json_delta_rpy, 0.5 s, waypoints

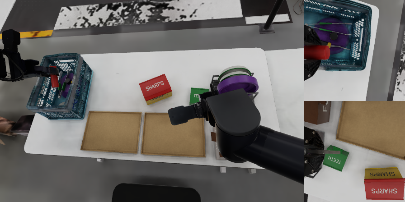R 423 -284 191, 41 3 -91, 88 25 41, 7. L 577 353 228, 42 -8 -90, 6 -99 11, 27. Camera 143 -205 858, 41 16 -90, 4 -99 -16

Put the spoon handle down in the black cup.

{"right": {"position": {"x": 20.7, "y": -90.8, "z": 2.1}, "rotation": {"roll": -15.9, "pitch": 5.5, "yaw": 4.5}, "grip": 0.00}, "left": {"position": {"x": 21.7, "y": 43.7, "z": -35.5}, "rotation": {"roll": 6.1, "pitch": -2.4, "yaw": -6.9}, "grip": 0.00}}
